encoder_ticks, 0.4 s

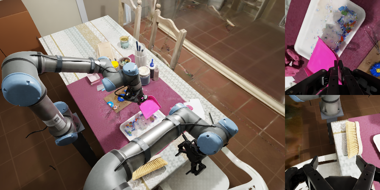R joints -84 -95 -100 -106 99 -167, 379 -353 207, -52 10 -85, 18 98 1, 87. L joints -99 -88 -119 -56 87 136, 439 91 159, 11 -7 -99, -56 82 -12, 6. Camera 79 -459 1082, 35 50 -79, 82 -58 0
1093,963,915,840,3177,150,87,927,1047,694,1407,3034,3593,6

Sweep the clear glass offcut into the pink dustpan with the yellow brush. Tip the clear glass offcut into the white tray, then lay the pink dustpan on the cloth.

1093,963,915,840,3177,150,87,947,1037,703,1413,3009,3611,0
